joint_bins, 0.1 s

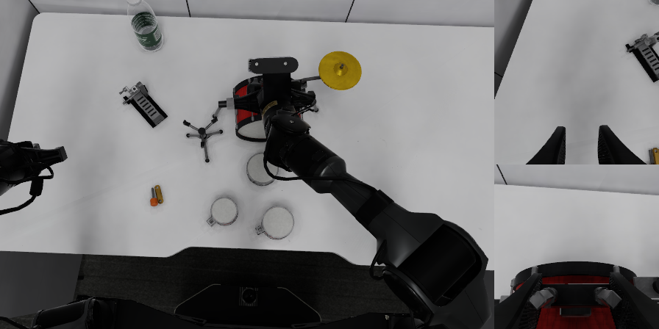R joints 45 118 -88 -54 34 74, 457 -6 169, 75 11 -65, 14 -99 -1, 46. L joints 15 60 -55 0 55 0, 264 386 256, 51 16 -85, 29 -96 -1, 22. Camera 100 16 864, 27 2 -96, 6 -100 0

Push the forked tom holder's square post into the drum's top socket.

128 128 128 127 127 129 3 128 128 128 128 128 128 57
